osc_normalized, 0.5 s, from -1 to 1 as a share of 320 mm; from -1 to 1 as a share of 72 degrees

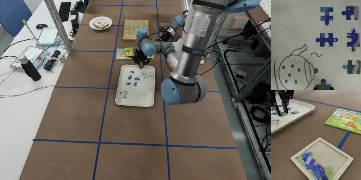R 247 -23 18, 64 42 -64, 55 -84 0, 0. L 366 210 48, 1 0 -100, 98 -20 1, 25. Camera 375 1115 984, 3 -59 -81, -100 -3 -1

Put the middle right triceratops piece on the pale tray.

[0.000, 0.000, 0.000, 0.000, 0.000, 0.000, 0.99, 0.007, 0.013, -0.051, 0.000, 0.000, 0.000, 0.73]
